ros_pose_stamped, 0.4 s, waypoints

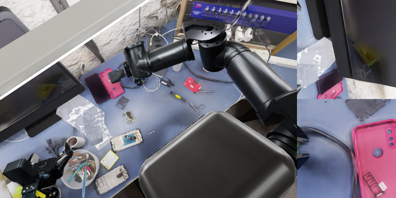R 464 -112 13, 0 0 -100, 97 -25 0, 20. L 360 318 222, 79 -24 -57, -28 -96 2, 107. Camera 162 33 853, 22 -15 -96, -58 -82 0
right_pose: {position: {x: 0.4645, y: -0.1124, z: 0.0133}, orientation: {x: -0.789, y: -0.614, z: 0.000, w: 0.000}}
right_gripper: {position: 0.0201}
left_pose: {position: {x: 0.3603, y: 0.3177, z: 0.2217}, orientation: {x: 0.877, y: -0.121, z: 0.458, w: 0.077}}
left_gripper: {position: 0.1066}

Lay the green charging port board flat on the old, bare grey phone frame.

right_pose: {position: {x: 0.4693, y: -0.0987, z: 0.0153}, orientation: {x: -0.790, y: -0.613, z: 0.001, w: -0.001}}
right_gripper: {position: 0.0000}
